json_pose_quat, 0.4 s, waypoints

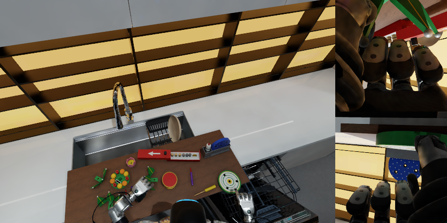R 179 -289 50, 71 22 -67, -67 -8 -73, 44, tips 9 -78 147, 8 -134 145, 12 -90 92, 28 -90 92, 44 -95 87. L 215 170 61, 37 -25 -89, 57 -70 43, 4, tips -4 105 130, -7 119 129, 0 97 84, 14 99 85, 28 102 82. Camera -56 61 1038, 63 1 -78, 1 -100 -1
{"right": {"position": [0.179, -0.289, 0.050], "rotation": [0.340, -0.700, 0.588, -0.220], "gripper": 0.044, "thumb": [0.009, -0.078, 0.147], "index": [0.008, -0.134, 0.145], "middle": [0.012, -0.090, 0.092], "ring": [0.028, -0.090, 0.092], "little": [0.044, -0.095, 0.087]}, "left": {"position": [0.215, 0.170, 0.061], "rotation": [0.188, 0.913, 0.337, 0.134], "gripper": 0.004, "thumb": [-0.004, 0.105, 0.130], "index": [-0.007, 0.119, 0.129], "middle": [0.000, 0.097, 0.084], "ring": [0.014, 0.099, 0.085], "little": [0.028, 0.102, 0.082]}}

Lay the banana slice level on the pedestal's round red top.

{"right": {"position": [0.177, -0.294, 0.035], "rotation": [0.343, -0.681, 0.585, -0.278], "gripper": 0.042, "thumb": [0.009, -0.077, 0.147], "index": [0.008, -0.135, 0.145]}, "left": {"gripper": 0.000, "thumb": [-0.004, 0.104, 0.130]}}
